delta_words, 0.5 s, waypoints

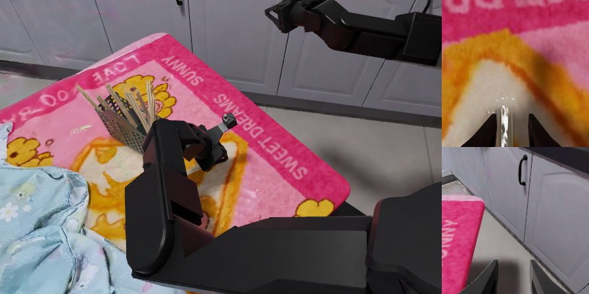R 137 528 817, -61 37 71, 76 0 65, 25. L 1 720 477, 50 81 30, 51 0 -86, 25. Camera 739, 0 82 57, 100 0 0

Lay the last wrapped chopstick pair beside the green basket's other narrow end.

R right 0 open 1 L left 18 up 57 near 27 tipaway 0 open 1
